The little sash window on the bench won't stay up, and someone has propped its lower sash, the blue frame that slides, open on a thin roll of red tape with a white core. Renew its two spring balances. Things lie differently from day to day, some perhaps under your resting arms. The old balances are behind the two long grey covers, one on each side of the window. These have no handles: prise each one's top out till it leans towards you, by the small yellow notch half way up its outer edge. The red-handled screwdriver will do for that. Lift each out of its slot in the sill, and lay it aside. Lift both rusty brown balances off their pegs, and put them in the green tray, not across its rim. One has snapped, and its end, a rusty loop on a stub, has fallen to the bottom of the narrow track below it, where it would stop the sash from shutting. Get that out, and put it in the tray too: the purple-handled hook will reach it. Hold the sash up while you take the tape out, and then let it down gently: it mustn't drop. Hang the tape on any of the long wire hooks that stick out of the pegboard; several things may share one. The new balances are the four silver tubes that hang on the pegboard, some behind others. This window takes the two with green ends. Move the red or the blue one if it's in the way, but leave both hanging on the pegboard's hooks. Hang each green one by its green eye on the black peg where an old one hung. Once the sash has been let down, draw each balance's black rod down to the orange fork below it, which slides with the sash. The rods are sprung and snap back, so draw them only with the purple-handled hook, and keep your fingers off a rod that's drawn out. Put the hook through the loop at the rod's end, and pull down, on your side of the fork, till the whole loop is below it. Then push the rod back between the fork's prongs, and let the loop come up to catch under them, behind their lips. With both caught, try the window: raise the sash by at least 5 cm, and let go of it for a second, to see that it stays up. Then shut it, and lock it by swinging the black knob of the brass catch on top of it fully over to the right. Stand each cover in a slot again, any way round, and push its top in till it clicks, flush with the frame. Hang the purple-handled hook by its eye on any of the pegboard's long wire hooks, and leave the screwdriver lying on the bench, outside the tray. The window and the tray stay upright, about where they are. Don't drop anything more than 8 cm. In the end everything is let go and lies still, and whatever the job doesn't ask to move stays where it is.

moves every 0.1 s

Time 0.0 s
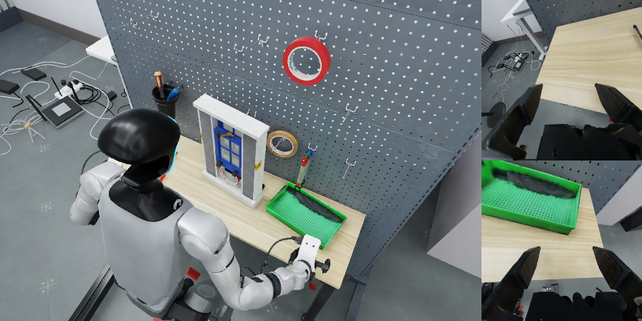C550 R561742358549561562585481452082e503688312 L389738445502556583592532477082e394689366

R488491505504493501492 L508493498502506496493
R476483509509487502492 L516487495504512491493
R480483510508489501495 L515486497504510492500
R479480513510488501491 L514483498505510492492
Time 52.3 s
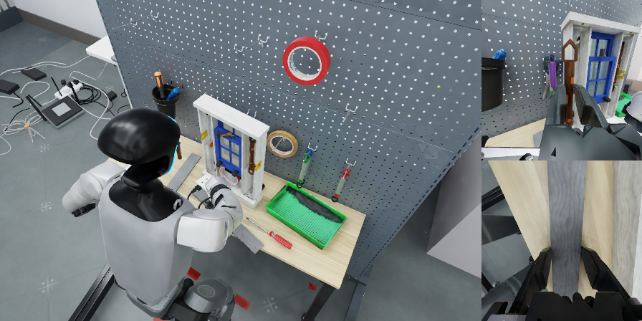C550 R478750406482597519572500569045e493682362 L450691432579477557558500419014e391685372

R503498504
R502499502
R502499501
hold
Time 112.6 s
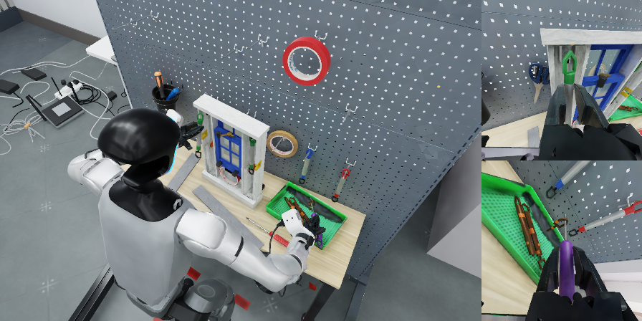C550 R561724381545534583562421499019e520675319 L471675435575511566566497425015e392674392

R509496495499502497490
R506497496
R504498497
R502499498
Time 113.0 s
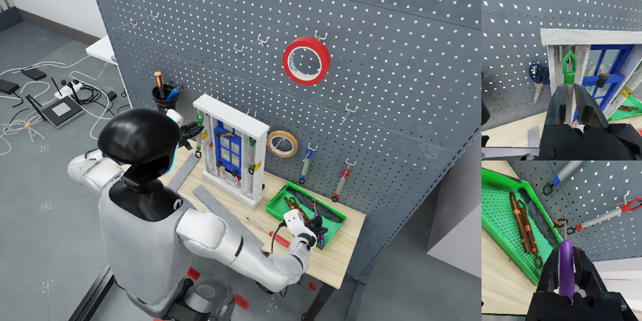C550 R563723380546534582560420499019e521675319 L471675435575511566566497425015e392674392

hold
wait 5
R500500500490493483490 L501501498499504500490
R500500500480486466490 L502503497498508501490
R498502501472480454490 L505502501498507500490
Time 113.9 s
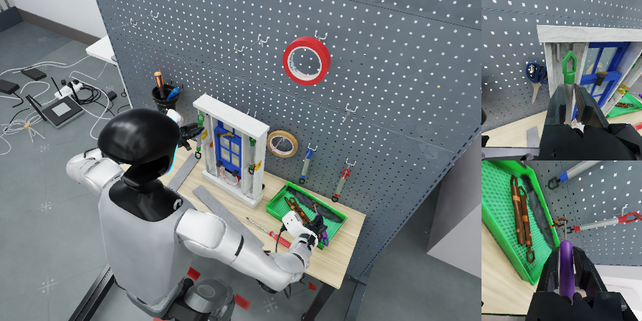C550 R563723380547534581539409515019e522673319 L471676435578513562562497422015e391673392

R497502501471479451490 L506500507499503499490
R498502501471479450490 L505500506
R499501500471479450490 L502503502
R500500500470479449490 L500503499
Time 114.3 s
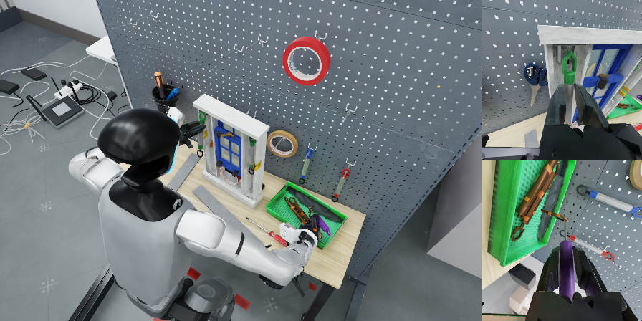C550 R563723380546534582477415548019e523672321 L472676436579512561561496421015e392674393

R500499500470479449490
R501499499477484459490
R503499498483488470490
R503500498491494484490
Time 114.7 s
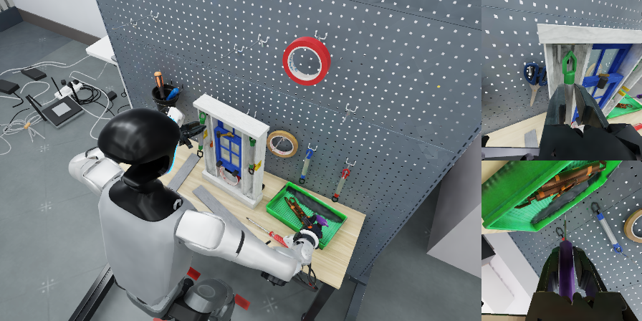C550 R563723380547534582438447558019e523671323 L472676436579512561561496421015e392674393

R501501500495497493490
R498498497500500500490
R496496495502502503490
R496495493503502505490
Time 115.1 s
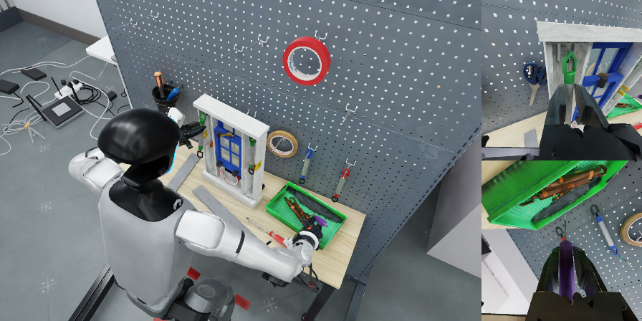C550 R562722379546535582435450557019e524670321 L472676436579513560561496421015e392674393

R497495494503503505490
R497495494503503505490
R498496493503503505490
R498496494503503504490
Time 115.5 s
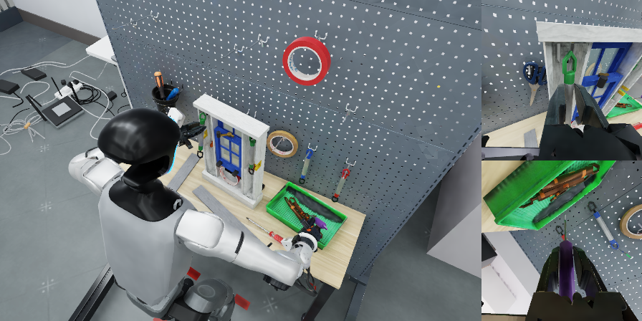C550 R561721376546535582440444557019e524668319 L473676436579513560561496421015e392674393

R500497496513510522490
R500498498523518539490
R501499500531523552490
R501498502534524555490
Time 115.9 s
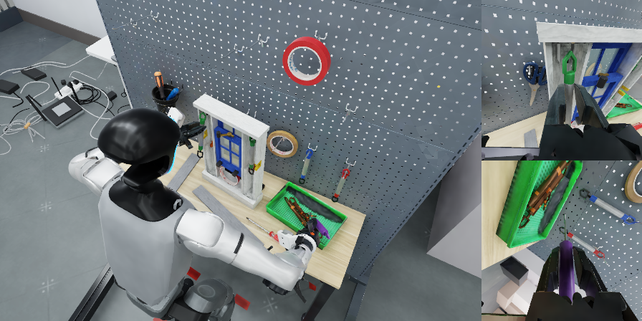C550 R560721375546535581483414547019e524667316 L473676436579513560561496421015e392674393

R502497502534524556490
R503496502534524556490
R502497503535524556490
R501498503535524556490
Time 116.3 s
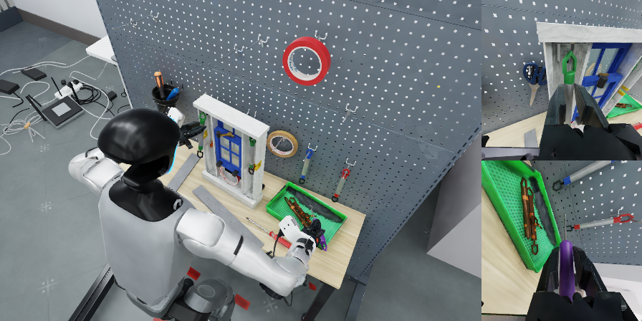C550 R560721375546536581552415508019e523668314 L473676436579513560561496421015e392674393

R502495503535524555490
R503494503535525555490
R502495502535525555490
R502495503536525555490
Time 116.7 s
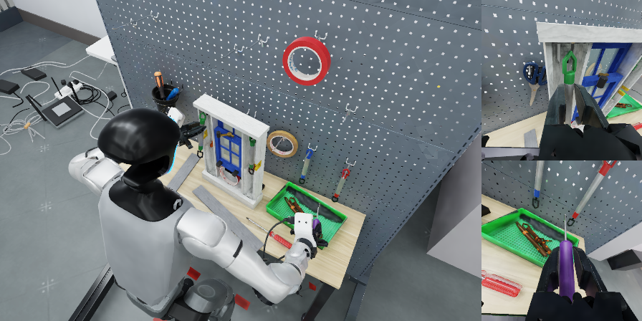C550 R561721374546536581588469463019e520672312 L473676436579513560561496421015e392674393

R502495503536524555490
R503496503535524555490
R502497502523516537490
R500497502512508518490
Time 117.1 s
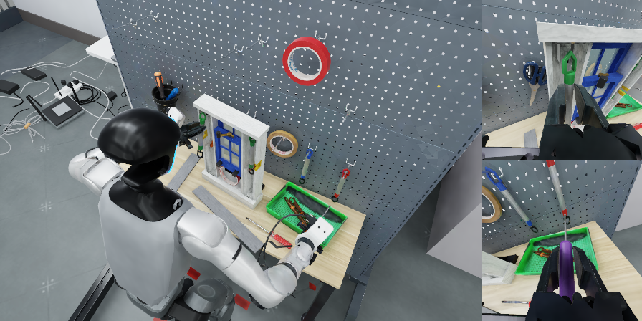C550 R562720375548535581576531442019e518674310 L473676436579513560561496421015e392674393

R499498502504502505490
R499499502502500502490
hold
hold
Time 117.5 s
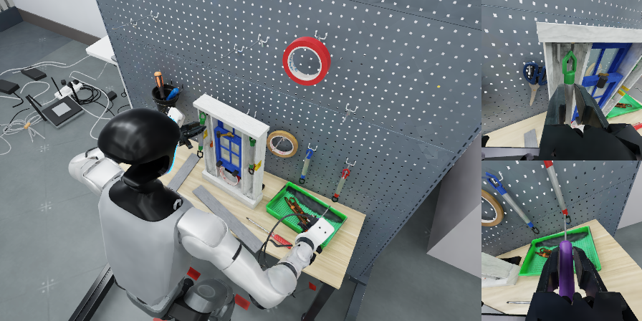C550 R561720375547535581574534442019e518674310 L473676436579513560561496421015e392674393

hold
hold
R503507495498508501490 L502500503
R506515489494515502490 L504500505
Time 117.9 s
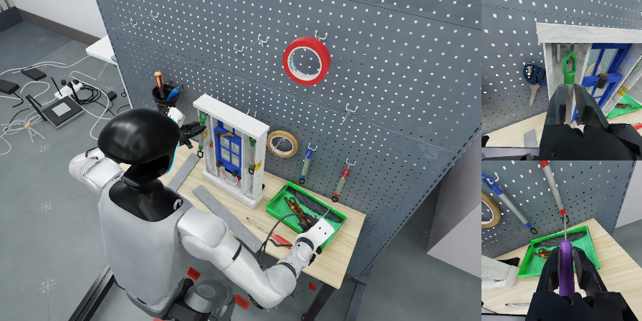C550 R562722374551536578571534438019e517675310 L473676436579512560561495421015e393674393

R506518485491520502490 L505501506
R505520483490520502490 L505503506
R503519483489520503490 L505503506
R503519483489520502490 L504502507
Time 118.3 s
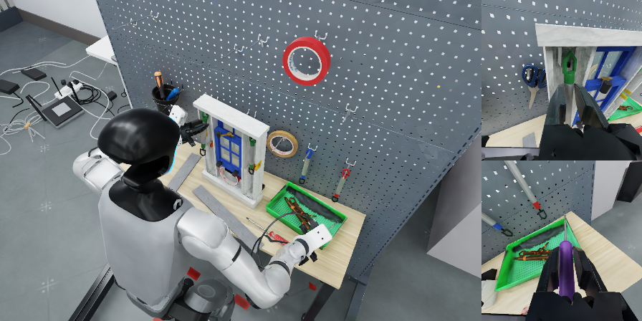C550 R565728368568546557550528418019e516678311 L475676438579512560561495421015e395675395

R503516485489519502490 L504502507
R502516484489519502490 L504502507
R501514481488520502490 L503507504
R499514480488520503490 L502513501
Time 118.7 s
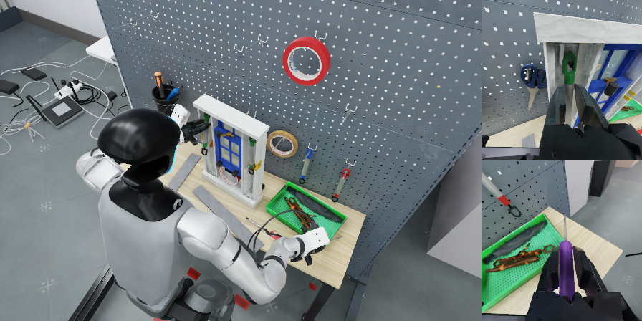C550 R566733362577554532527519405019e514681315 L476677440579513560561494421015e396675395

R499512482488519503490 L501510500
R498512484488519503490 L500505501
R496514488488518503490 L500502501
R495517491488517504490 L500502501
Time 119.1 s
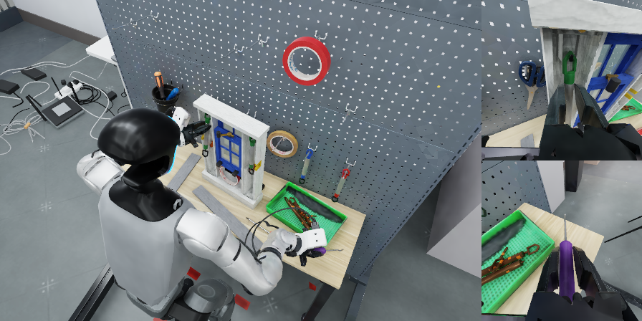C550 R565737358579561507502508400019e513684320 L476679439579512560561495421015e397676395

R497525494491511502490 L500502501
R499531494493506501490 L500502501
R499524495495501500490 L500502501
R502516496497499498490
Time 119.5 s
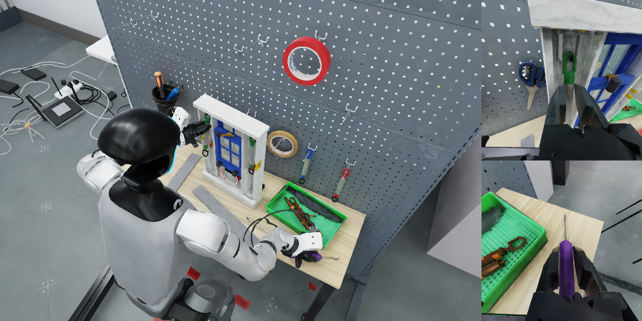C550 R564747357577564496493502400019e510688330 L476679440579512560561495421015e397676395

R502513499498498498490
R500509501498498498490
R501503501498498498490
R499501501498497499516
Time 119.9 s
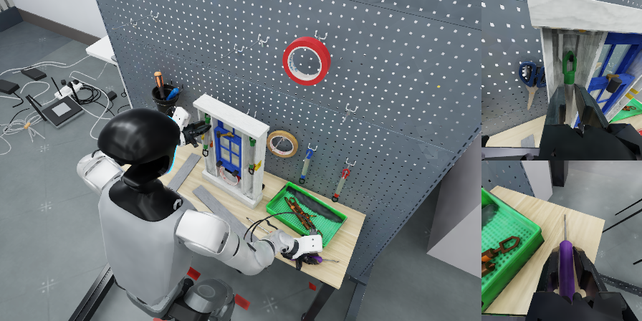C550 R565749356578562495492502400019e508688333 L476679440579512560561495421015e397676395

R498501502498497500516
R498501503498497500513
R498501503499497500500
R499500502499497499500
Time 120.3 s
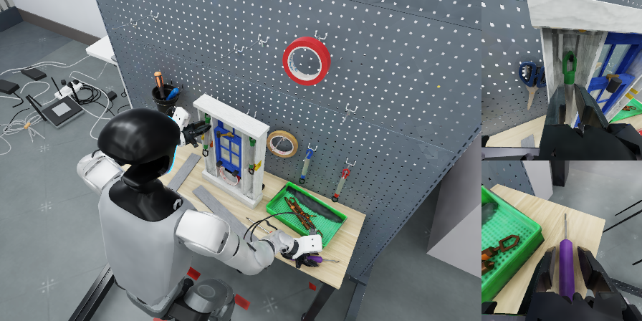C550 R564749356578562495493501400034e508688333 L476679440579512560561495421015e397676395

R499500502
hold
R500493500
R499488500
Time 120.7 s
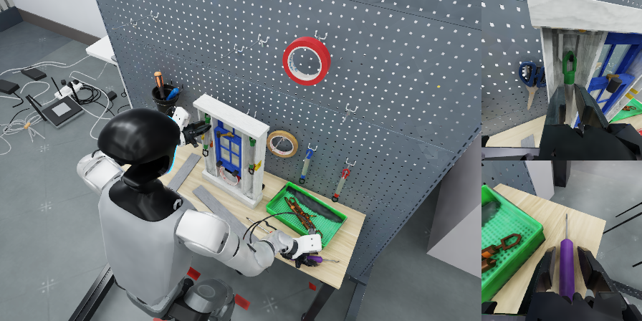C550 R564748356578562496495500400034e509688332 L476679440579512560561495421015e397676395

R500484502
R499487503
R500488502
R500490501
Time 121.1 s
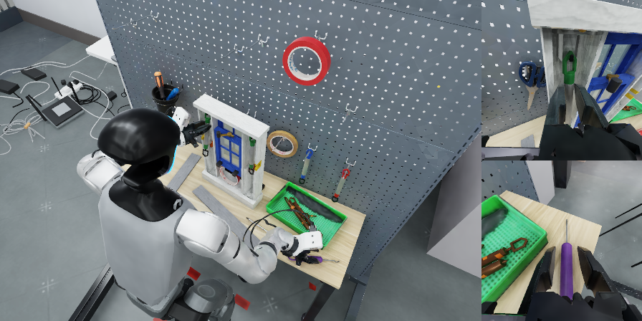C550 R564744357578562497495501400034e511687327 L476679440579512560561495421015e397676395

R501490501
R501490500
R501491499
R502494499
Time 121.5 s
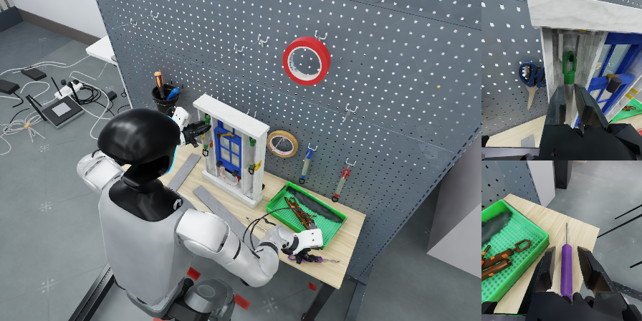C550 R564741357578562497496500400034e512686325 L476679440579512560561495421015e397676395

R502496500
R502498498
R502498499
R503498498
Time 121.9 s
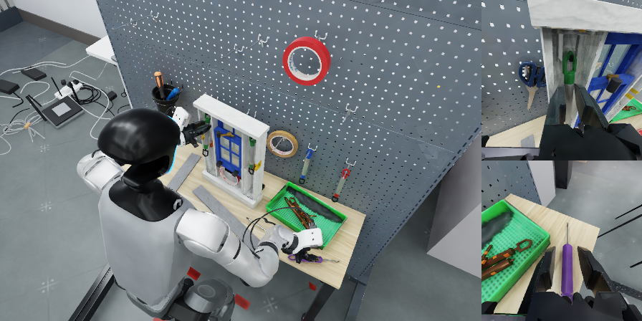C550 R564741357578562497496500400034e512686325 L476679440579512560561495421015e397676395

R503498498
R502499499
hold
hold
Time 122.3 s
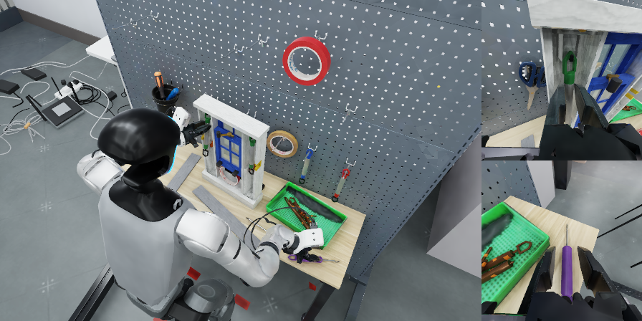C550 R564741357579562497496501400034e512686325 L476679440579512560561495421015e397676395

hold
R489496508499496499500 L500501499500500501514
R477493517498491497500 L500501499500500501506
R469490526498487495500
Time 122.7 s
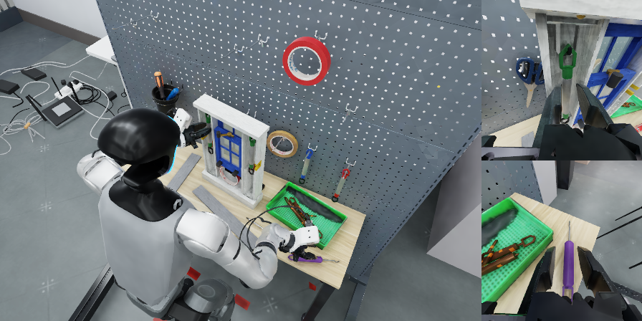C550 R560739359579561500500499400034e511686324 L476681439579515559560496420021e397676395

R467490530499486495493 L499494502
R465493531499486496493 L499494501
R465495531499486496495 L500494501
R465496532499485495495 L494494497
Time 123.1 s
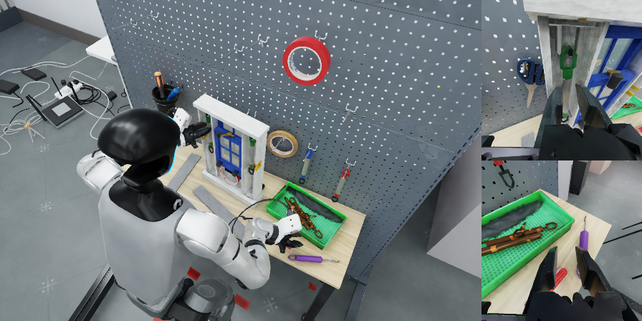C550 R549737369581557510515496401026e509688325 L476680439579514560561496421020e396676394

R466496535499484495500 L489495492
R467497534499485495500 L486495489
R467497533498485495500 L485498487501503497500
R466497532498485494500 L484501485501505496500
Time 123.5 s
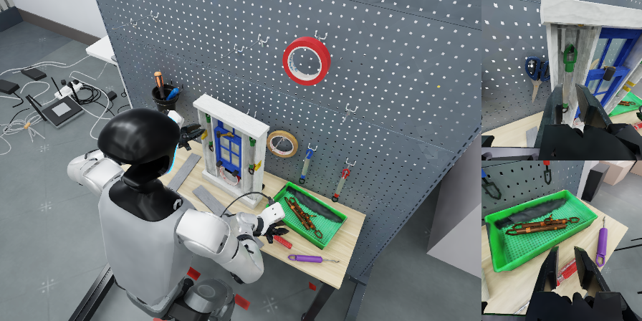C550 R538736379582553523531493405023e506690329 L470681436579513560561496421020e391675391

R467497531497485494500 L483502485502506495500
R465496531497485494493 L491500488506507494500
R464496530497485495493 L499501490507509492500
R463495529497484495500 L502504493507509492500
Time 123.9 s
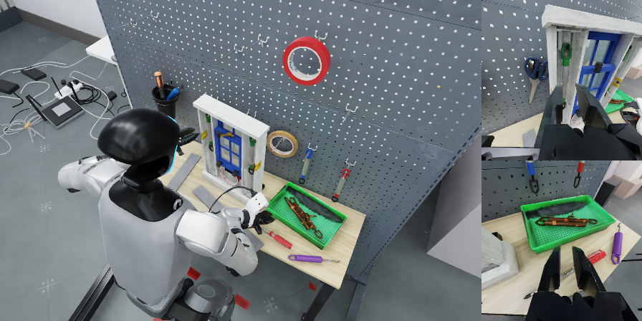C550 R528735389580550533545487411017e502691335 L467681433584503555555495416020e388675385

R462494529497484495500 L507505488506509493507
R461493529497484494500 L512500483506508494507
R462492527498485495500 L515497480506508493505
R462491528498484495500e483503512 L521493480507508493500
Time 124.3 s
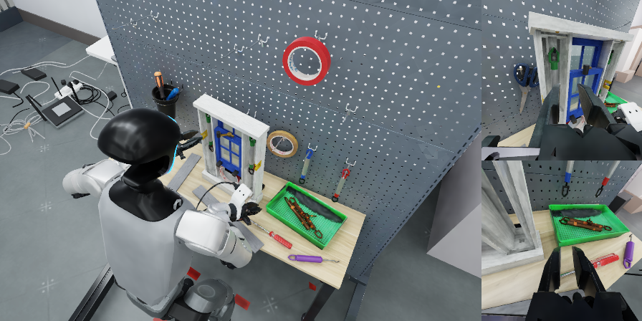C550 R517734397577546544557481420017e499692339 L470679429587491548547497412027e390680383

R462489529498483494500e483502512 L527492480507509492500
R468489527498485494500 L527493482506508493500
R469489528498485493500 L517500487503506497500
R468489529499484494500 L507504492501503500500
